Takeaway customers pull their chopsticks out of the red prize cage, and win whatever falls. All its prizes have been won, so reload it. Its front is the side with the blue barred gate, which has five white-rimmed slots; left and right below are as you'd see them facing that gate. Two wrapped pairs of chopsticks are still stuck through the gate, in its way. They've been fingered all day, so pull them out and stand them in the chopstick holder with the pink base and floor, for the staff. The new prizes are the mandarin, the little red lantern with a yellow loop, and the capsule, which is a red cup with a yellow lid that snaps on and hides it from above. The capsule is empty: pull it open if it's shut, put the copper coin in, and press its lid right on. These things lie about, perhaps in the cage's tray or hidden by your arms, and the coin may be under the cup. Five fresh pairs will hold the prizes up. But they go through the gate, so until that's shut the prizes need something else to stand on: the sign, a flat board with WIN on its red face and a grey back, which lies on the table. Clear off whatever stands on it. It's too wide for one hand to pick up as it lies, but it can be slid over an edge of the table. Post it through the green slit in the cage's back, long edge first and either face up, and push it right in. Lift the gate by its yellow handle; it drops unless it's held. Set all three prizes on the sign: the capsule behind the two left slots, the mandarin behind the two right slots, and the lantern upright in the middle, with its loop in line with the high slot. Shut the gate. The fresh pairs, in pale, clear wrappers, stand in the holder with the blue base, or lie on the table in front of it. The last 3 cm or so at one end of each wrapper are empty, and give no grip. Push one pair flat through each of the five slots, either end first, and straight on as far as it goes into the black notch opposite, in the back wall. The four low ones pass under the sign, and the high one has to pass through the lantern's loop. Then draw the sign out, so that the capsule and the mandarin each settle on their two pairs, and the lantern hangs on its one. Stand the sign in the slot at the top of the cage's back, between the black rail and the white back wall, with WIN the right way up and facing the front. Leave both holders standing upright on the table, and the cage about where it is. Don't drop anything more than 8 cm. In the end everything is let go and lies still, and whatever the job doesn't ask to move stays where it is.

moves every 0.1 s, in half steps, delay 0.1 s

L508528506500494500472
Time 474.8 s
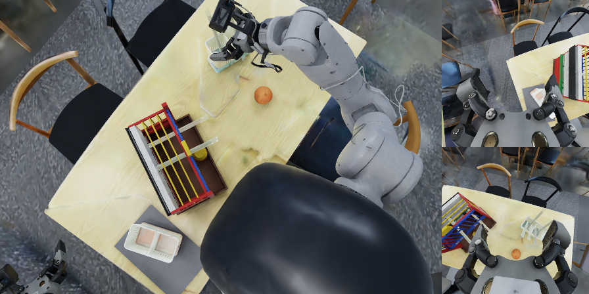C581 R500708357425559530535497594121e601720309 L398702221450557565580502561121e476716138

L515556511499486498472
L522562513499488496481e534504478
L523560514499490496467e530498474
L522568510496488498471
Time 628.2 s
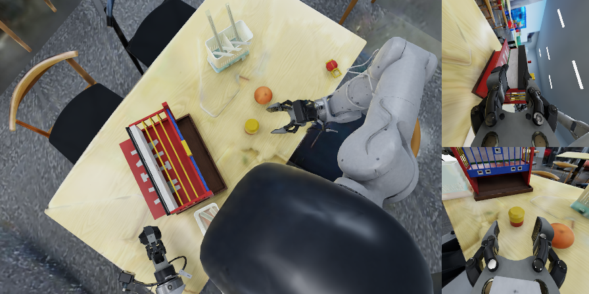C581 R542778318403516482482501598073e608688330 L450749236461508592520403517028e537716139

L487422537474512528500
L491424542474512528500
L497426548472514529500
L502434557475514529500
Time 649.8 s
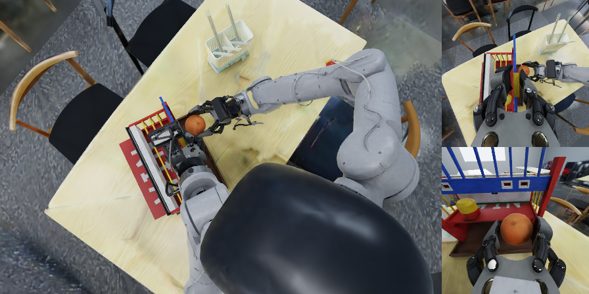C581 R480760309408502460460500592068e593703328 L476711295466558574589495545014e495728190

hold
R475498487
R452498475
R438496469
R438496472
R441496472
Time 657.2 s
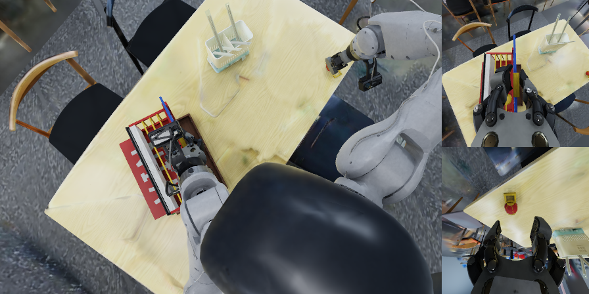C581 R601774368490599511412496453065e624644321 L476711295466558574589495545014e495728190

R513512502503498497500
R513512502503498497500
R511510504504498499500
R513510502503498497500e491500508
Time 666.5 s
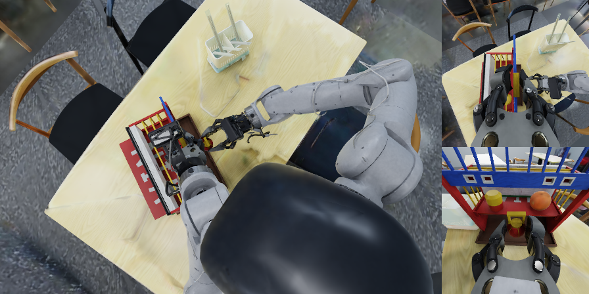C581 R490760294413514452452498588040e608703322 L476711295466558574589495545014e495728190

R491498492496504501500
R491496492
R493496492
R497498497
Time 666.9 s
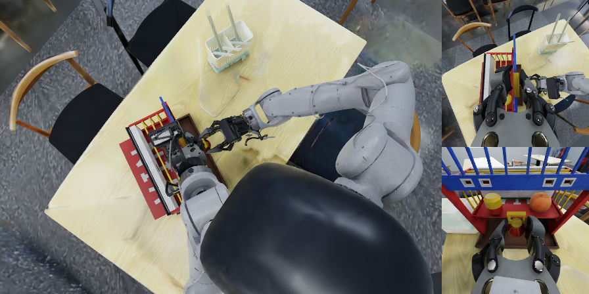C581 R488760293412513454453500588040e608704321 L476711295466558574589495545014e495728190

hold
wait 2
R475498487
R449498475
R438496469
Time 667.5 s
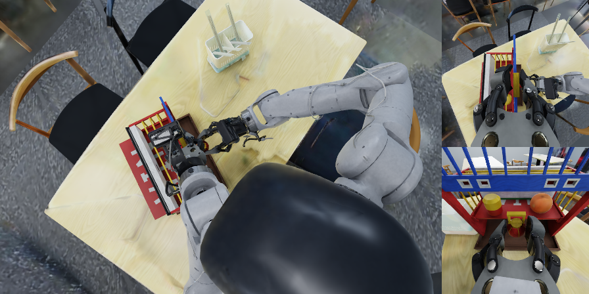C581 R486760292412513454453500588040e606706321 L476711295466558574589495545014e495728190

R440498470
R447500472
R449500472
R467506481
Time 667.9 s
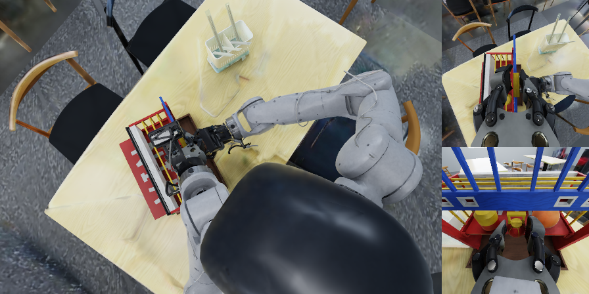C581 R474760286412513454454500589040e599712318 L476711295466558574589495545014e495728190

R482510489
R495510497500500500514
R496502498500500500511
R499500498500500500508
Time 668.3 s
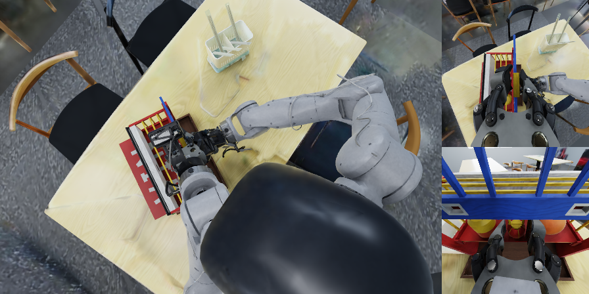C581 R471761284412512454454500589050e596715317 L476711295466558574589495545014e495728190

hold
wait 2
R519498510
R540494521
R560498533
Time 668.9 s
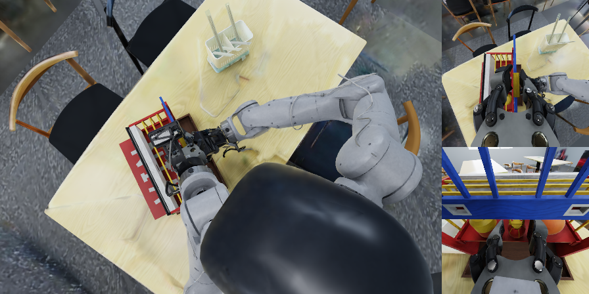C581 R474760286412512454454500589051e599713318 L476711295466558574589495545014e495728190

R568500536
R549502526
R524500543501516502495
R507494563501532507495
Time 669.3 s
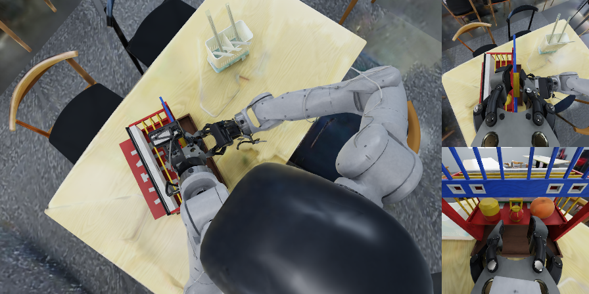C581 R482760292411512456456500590050e605708320 L476711295466558574589495545014e495728190

R508498570501536507492 L500530500
R508498567501534507494 L500560500
R505498543501522504500 L502558499
R505498543501522504494 L500558497
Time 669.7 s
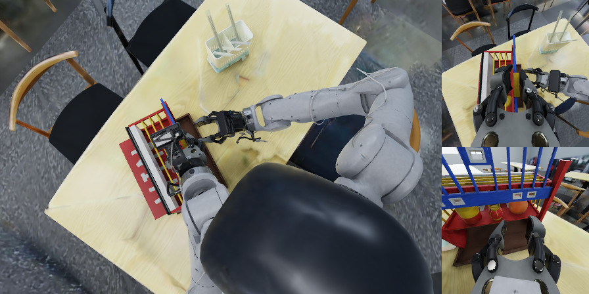C581 R483759306402506480479497598042e609708318 L476718295465557575589495545014e497730185

R504494557501528507495e516510481 L500568497e525508462
R504498544501522504500e511510482 L500558497e523508469
R507500544500524506495 L500558497
R507496557501530507495 L500568497
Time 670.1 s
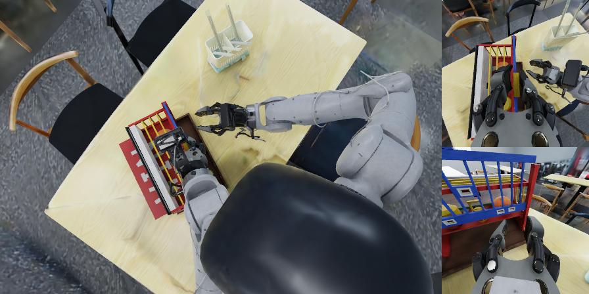C581 R484757316400502497497495600036e611709315 L476729296466557575589495545014e500731179

R507498542501522504500 L500556497
R511498540500524506500 L500534497
R517496554499532508500 L500526497
R526496560501538510495 L500520497499498498514
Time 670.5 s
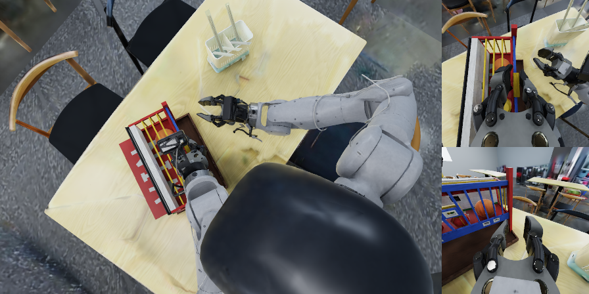C581 R486756326402497518518495598033e612711312 L476737296466557575589495544014e501731175

R531496558502538509495 L500510497499498498507
R537498552501536507494 L500504497500500500524
R542498551499536508500 L503502497500502500518
R549496547501538510500 L504504499499502498513
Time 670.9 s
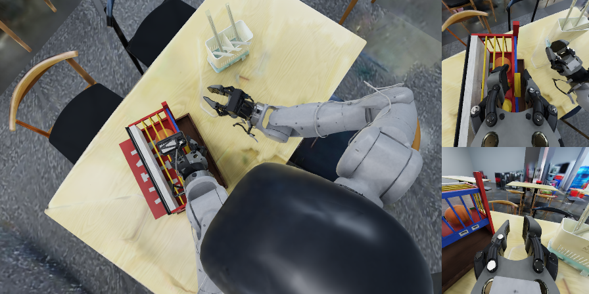C581 R493755338410490543544495590026e614714307 L476738295465557574589495546037e502731175

R554496543501538510500 L506502500
R553498536499534508500 L500472497
R549500532500530506500 L498442494502500499500
R541500526500524506500 L493428498
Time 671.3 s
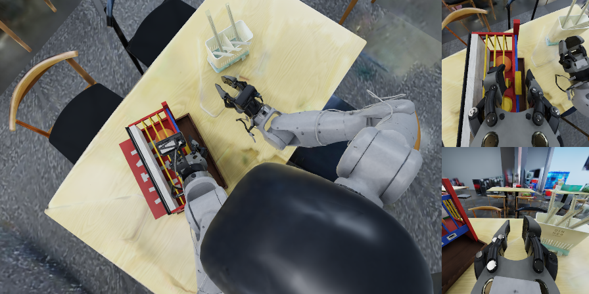C581 R503754347425484564565497576026e615717301 L475733294465558574589495546040e501731176

R539498524500524506500e504516462 L495432491510496494500
R543498529500526506500e503518461 L496430483515494487500
R542498527500526506500 L497432479518492484500
R527506540501522504500 L491436474521490482500
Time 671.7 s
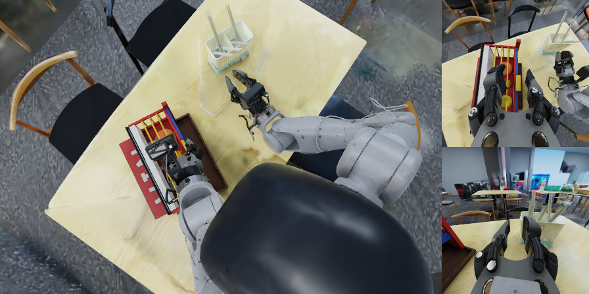C581 R511753352437481576577500564026e615720295 L473719291465553578586485549040e502731177

R513514552501520504500 L487440469526488478500
R504510541501514504500 L489460478518492484500
R499502517500506503500 L478488474517492483500
L463502466523488478500
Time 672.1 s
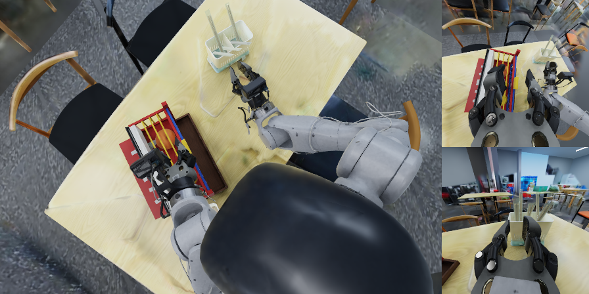C581 R513754359445479581583501556026e612723292 L470710287466545583579466550040e507731173

L451526455523486478493
L454542456521488479493
L463544463514490483495
L472542455514490483500
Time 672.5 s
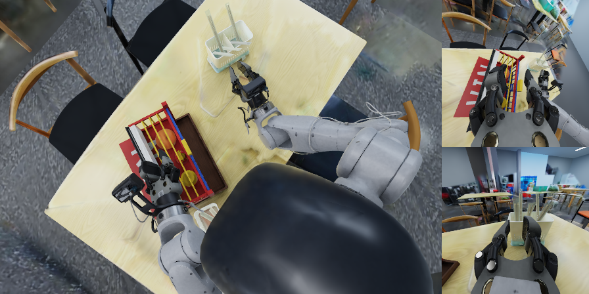C581 R513755359445480581583501556026e612724292 L461714280465536586570449550034e515731163

L477538446520490480500
L482538449514492483500
L491532444514492483500
L497526436518490481500
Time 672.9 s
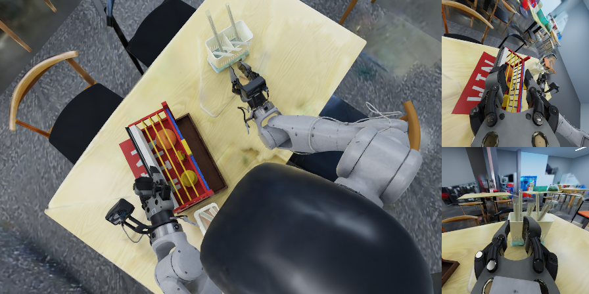C581 R513755359445480581583502556026e612724292 L457720269463528589559433546034e527726153

L499530435514490483500
L502528435515490484500
L502524432520490483500
L500528433516490481500
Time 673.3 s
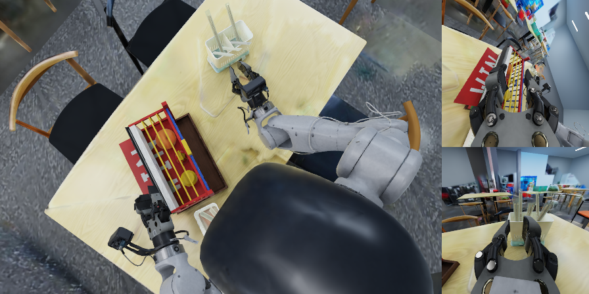C581 R513755359445480581583502556026e612724292 L456724256459520589548421539033e538719145

L499532435517490480500
L500534433520490480500
L500538442516490481500
L499544448516490481500
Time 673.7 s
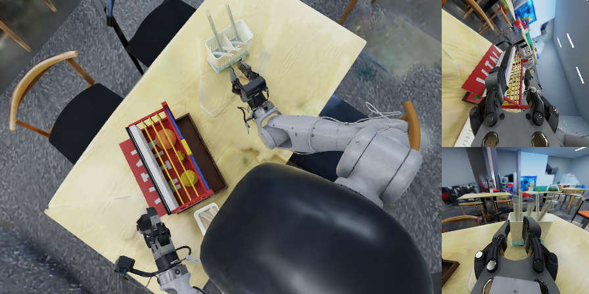C581 R513755359445480581583502556026e612724292 L456729245456515589536413532033e545712140

L499548450520488480500
L499548459517490483500
L498552467517490483500
L495560470518490481500
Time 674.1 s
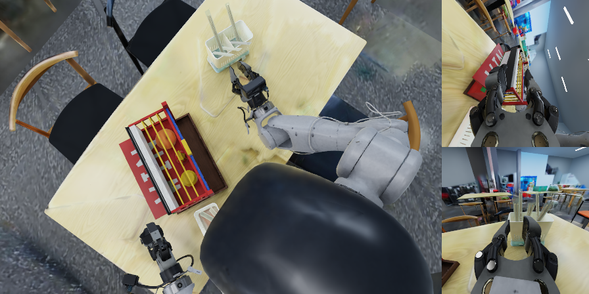C581 R513755359445480581583502556026e612724292 L455738235450508587522405521033e549709140

L496560474517490483500
L494560481518490484500
L494566484520490483500
L495568485517492483500
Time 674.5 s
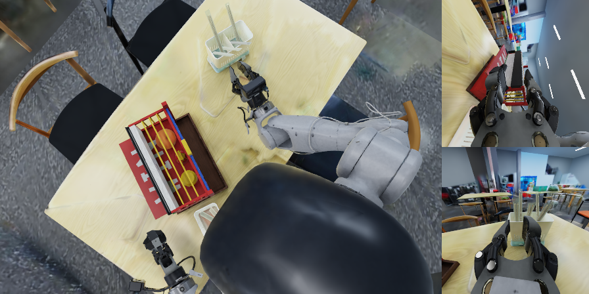C581 R513755359445480581583502556026e612724292 L454751230445503583509401509033e548711142

L503564500515494487500
L508556512511496491500
L510550515509496492500
Re499504490 L506528510506496495500
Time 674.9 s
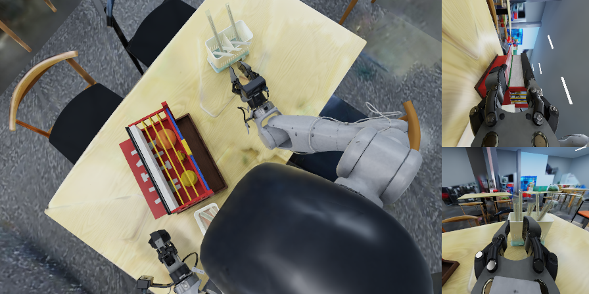C581 R513755359445480581583502556026e612724292 L454762230442501582502400503033e546714145

Re499504490 L507522515
L509516519
L511516519
L509512516
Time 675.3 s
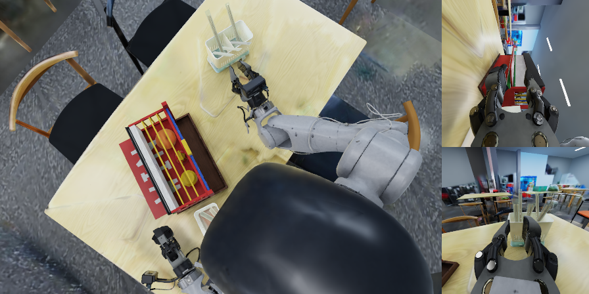C581 R513754359445480581583502556026e612724291 L456767233441501581500400501033e545716149

L508510512
L506508510
L506508510
L505506512
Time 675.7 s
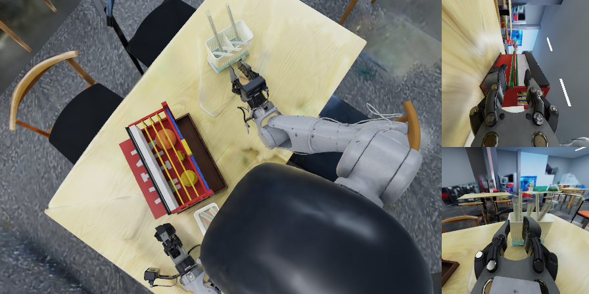C581 R513754359445480581583502556026e612724291 L457769234441501581500400501033e545717151

L505506512
L505504509
L505500506e492502494
L504498505e492502491
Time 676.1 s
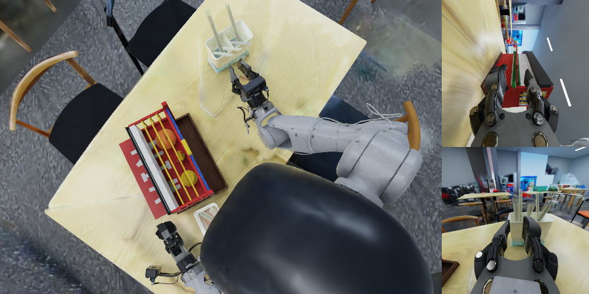C581 R513754359445480581583502556026e612724291 L457770236440501580500400501033e544718151

L504498505
hold
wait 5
R492494512
R484490522
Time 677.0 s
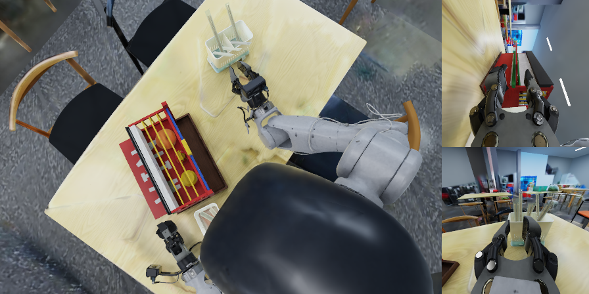C581 R513755359445480581583502556026e612724292 L457770236441501581500400501033e543718150

R483484526
R487486525
R490490519
R493492517
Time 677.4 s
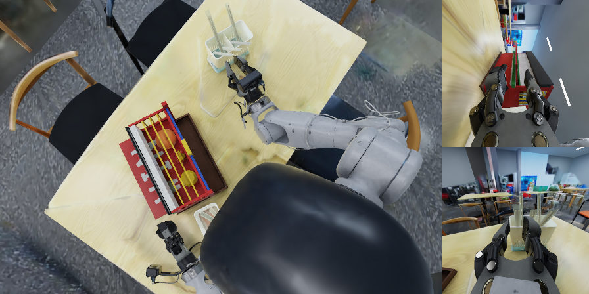C581 R510753363445480581583502556026e610724293 L457770236441501581500400501033e543718150

R493494514
R493496514
R493496514
R495496512
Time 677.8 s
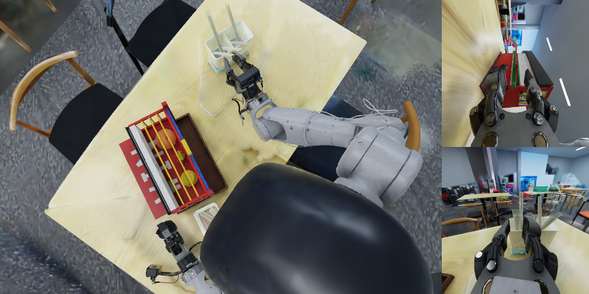C581 R508752366445480581583502556026e609724295 L457770236441501581500400501033e543718150

R496496511
R498498507502500499495
R500498506502500499495
R500500503500500500492
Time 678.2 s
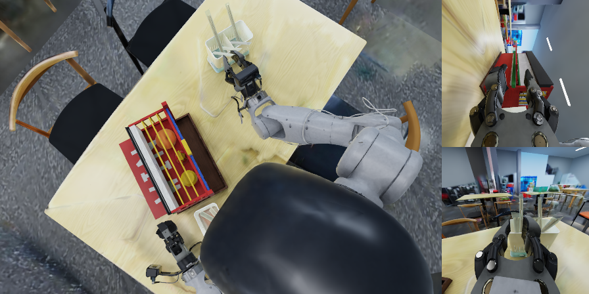C581 R508751367445480581583502556022e608724295 L457770236441501581500400501033e543718150

R500500503500500500492
R500500503500500500492
R501500502500500500493
R501500502500500500494
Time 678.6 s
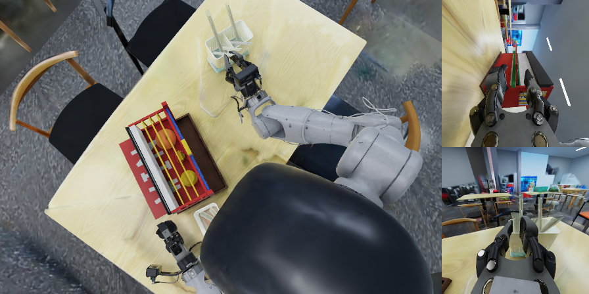C581 R507751367445480581583502556011e608724295 L457770236441501581500400501033e543718150

R501500502500500500495
R501498502500500500495
R501498502500500500495
R500500500500500500495
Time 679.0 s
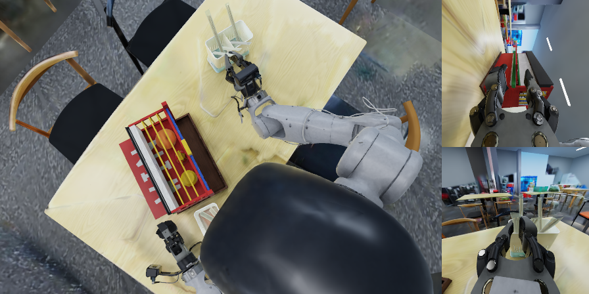C581 R508751367445480581583502556010e608724295 L457770236441501581500400501033e543718150

R500500500500500500506
hold
hold
hold
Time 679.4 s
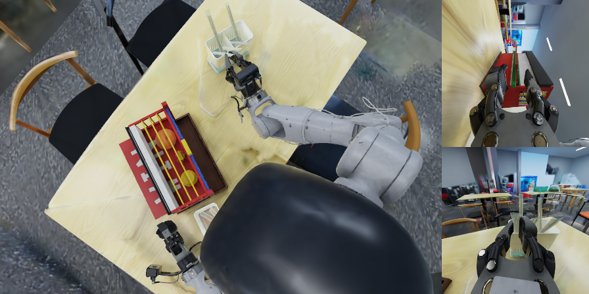C581 R508751367445480581583502556010e609723296 L457770236441501581500400501033e543718150

R503476497
R505452493
R508414488
R511394485
R511380482
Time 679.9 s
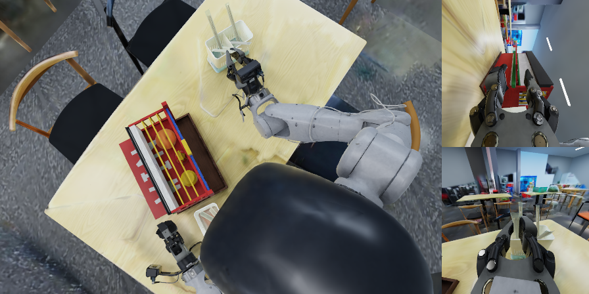C581 R509737365446480582583502556010e615719298 L457770236441501581500400501033e543718150

R513382481e545460509
R508418469491502511500e524494476
R506454461477506522500
R500492457470508526500
